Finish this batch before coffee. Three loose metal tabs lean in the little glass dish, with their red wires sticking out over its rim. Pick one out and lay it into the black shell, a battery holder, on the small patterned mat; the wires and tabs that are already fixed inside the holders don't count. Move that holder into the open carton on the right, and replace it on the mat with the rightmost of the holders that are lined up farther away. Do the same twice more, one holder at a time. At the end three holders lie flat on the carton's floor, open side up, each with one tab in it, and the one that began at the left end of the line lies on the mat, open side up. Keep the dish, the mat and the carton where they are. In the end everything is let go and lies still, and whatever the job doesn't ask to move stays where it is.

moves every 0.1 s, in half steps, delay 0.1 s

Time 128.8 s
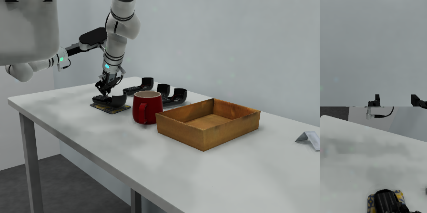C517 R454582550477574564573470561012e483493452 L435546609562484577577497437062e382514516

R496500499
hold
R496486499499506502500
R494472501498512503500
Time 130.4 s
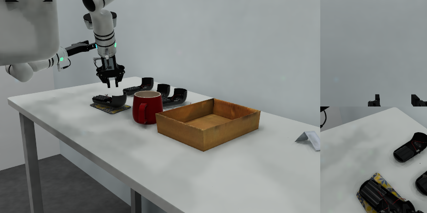C517 R464572539504585553600493504019e490485453 L435546609562484577577497437062e382514516

R515500484495518504500e504480511
R516496489496516502500
R517496488495520504500
R517496485494520505500
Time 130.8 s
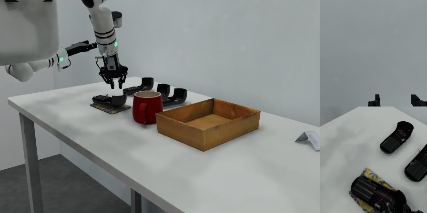C517 R467573535509587549599496489019e490483454 L435546609562484577577497437062e382514516

R509498492498510503500
R508498493498510503500
R513498493496514502500e503480510
R516498489495514504500e501478511
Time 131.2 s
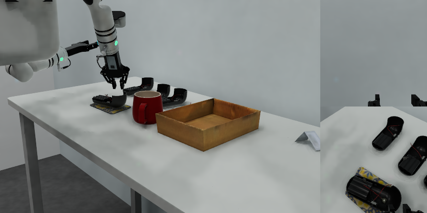C517 R468573533510589545598499480019e490483454 L435546609562484577577497437062e382514516

R516494492496512502500
R515496494498514503500
R510498497499508502500
R506498499
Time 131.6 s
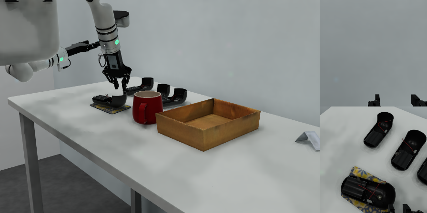C517 R470572531511590542596500473019e490481455 L435546609562484577577497437062e382514516

R504498501
R504498501
R504498501
R504498501
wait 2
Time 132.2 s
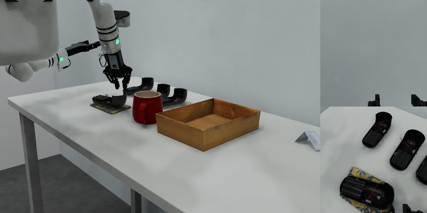C517 R470572531512590542596500473019e490481456 L435546609562484577577497437062e382514516

hold
R505512514
R508526529
R502536530
R493538525
R494536518
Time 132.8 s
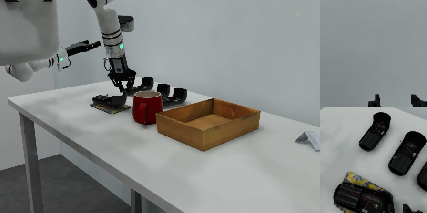C517 R473578537513590542596499472019e485483457 L435546609562484577577497437062e382514516

R493532512
R491526508e473500512
R489520507e476496512
R492508507500498500482
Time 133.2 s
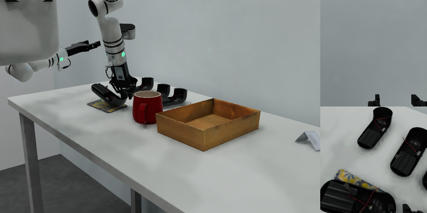C517 R473583539512590542596500472019e481484459 L435546609562484577577497437062e382514516

R494506501500498500481
R496504499500500500491
R496504499
R496504499
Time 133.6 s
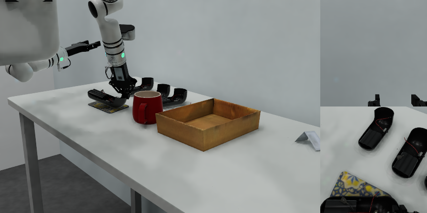C517 R473583540512590542596500472006e479484459 L435546609562484577577497437062e382514516

R494502498
R495488496
R495472496
R505446504
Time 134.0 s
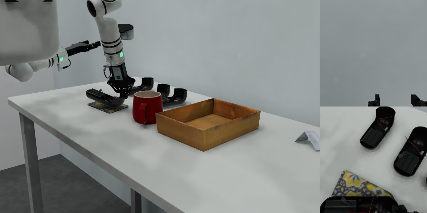C517 R471581539512590542596500472005e481482460 L435546609562484577577497437062e382514516

R509428505
R506412505
R508404503
R508438503
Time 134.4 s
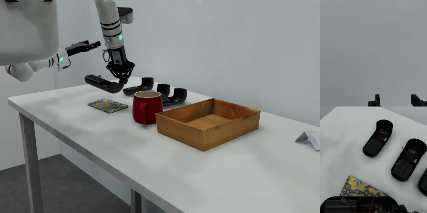C517 R471565539512590542596500473005e486474460 L435546609562484577577497437062e382514516

R508478503e508476503
Re500490503
R499496504
R503496502
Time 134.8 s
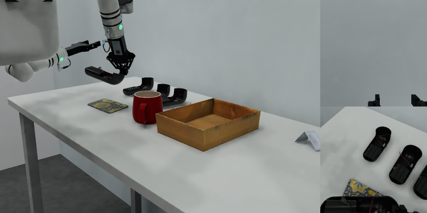C517 R472563539512590542596500473005e488470461 L435546609562484577577497437062e382514516

R503498502
hold
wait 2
R512488484498502499496 L501500498498510503500
R525476471497506498496 L501500498494520508500
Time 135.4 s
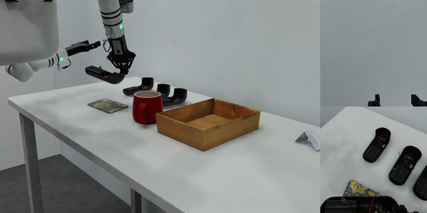C517 R472562538512590542596500472005e490469460 L436546608564484575575496434062e380514516

R543470457496510495496 L496500499495522514500e460504487
R548470451496512495496 L494504498495522514500
R545474452496510495496 L494504498496520512500
R548480451496510495496 L494500501496520512500
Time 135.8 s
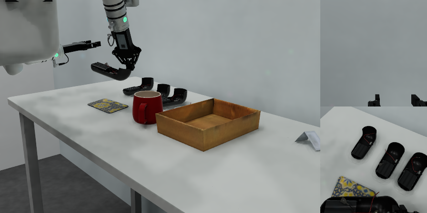C517 R480556529518591538594497465005e496465457 L436546608577493564564498423062e374514516

R550486445495512494496 L498500496495522514500
R554488440495512494496 L498500496496522515500
R550492442495512494496 L499502494497520513500
R553498442495512494496 L503502492497522513500
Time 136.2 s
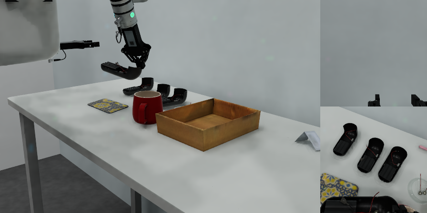C517 R490554518524591533590492457005e503462452 L437546606586502552552499414062e368511521

R553498442496512495496 L508500493496522515500
R533498465498506496496 L504496498500512510500
R533498465498506496496 L506500495500512510500
R538500454496510495496 L508510486496518515500
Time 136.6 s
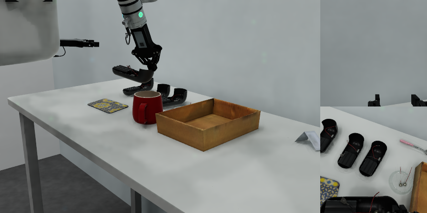C517 R496554509528591531587489452005e508461447 L438547604591510541541500409062e365508526

R555500439495512494496 L510504487498520516500
R531498466497506498496 L506498495500512510500
R533498465497508498496 L510500490500512510500
R538500451495510496496 L515506481498516516500
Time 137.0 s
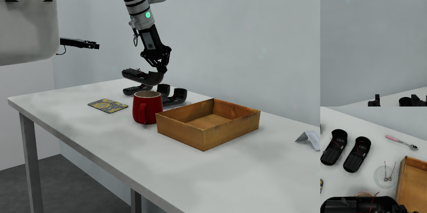C517 R504554501532591526583486447005e511460442 L440548601593519531531501405062e364505529

R551500438495512494496 L519508479498518519500
R533498465498508496496 L507504491501510511500
R533498465498508496496 L511508486500508513500
R538498454496510495496 L522512474498512519500
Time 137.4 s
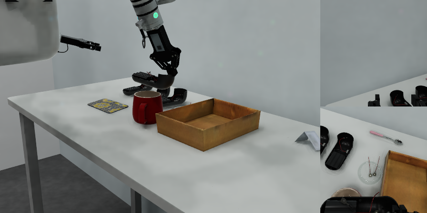C517 R511554492536590522579482442005e515459437 L444549598593528522522502403062e362503531

R551500438494512495496 L525516468498514522500
R531498463497506498496e513506470 L509512485500508513500
R532498462498508496496e513508470 L514514478501506516500
R537500453498510496496 L528520464498506522500
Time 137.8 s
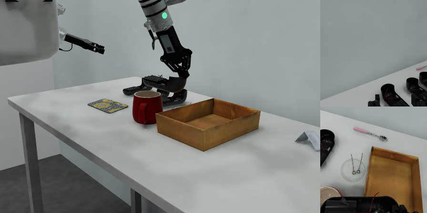C517 R518554483540590518575479437005e517458431 L448553593590540515516502401062e360503530

R551500438494512495496 L538520454502508524500
R531498463495508496496 L520516475502504514500
R528508464497506498496 L522516472502500514500
R534520456497506498496 L532526462498496519500
